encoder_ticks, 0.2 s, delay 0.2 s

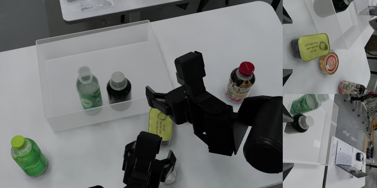R joints -26 -38 42 -107 -63 34 -34, 567 -119 191, 84 23 -49, 26 -96 -1, 74. L joints -15 14 -49 -97 34 40 27, 468 -69 61, 70 -40 -60, -51 -86 -1, 80. Camera 157 35 867, 50 -12 -85, -24 -97 0
1748,1611,2529,830,1332,2431,1658,74,1873,2207,1495,942,2440,2506,2351,80

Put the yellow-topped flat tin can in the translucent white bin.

1791,1524,2469,764,1290,2446,1675,73,1880,2133,1477,1002,2465,2442,2502,90
